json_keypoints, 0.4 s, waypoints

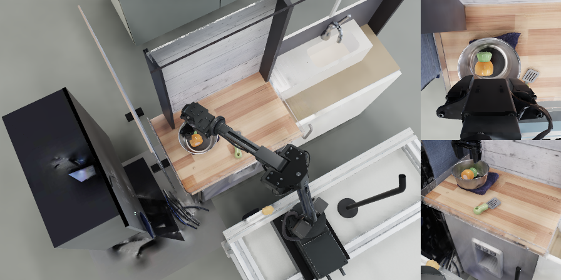R 347 145 109, 1 -3 -100, -2 -100 3, 51. Camera 35 267 1152, 25 -13 -96, -47 -89 0
{"arm": {"points": [346.9, 148.6, 229.1, 348.3, 180.5, 108.1, 346.6, 109.6, 110.2]}}

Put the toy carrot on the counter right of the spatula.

{"arm": {"points": [346.2, 155.1, 217.7, 348.1, 189.3, 97.4, 345.8, 118.3, 98.1]}}
